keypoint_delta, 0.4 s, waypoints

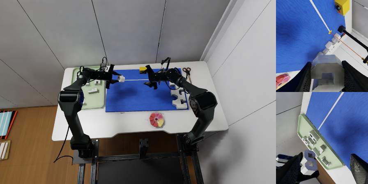R 39 862 571, -69 63 37, 35 73 -59, 70. L -129 889 590, 77 58 26, 26 -66 70, 38. Camera 1057, 0 88 47, 100 0 0

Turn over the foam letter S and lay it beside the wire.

R464495501494483498464473488 L517511501499486503526456528
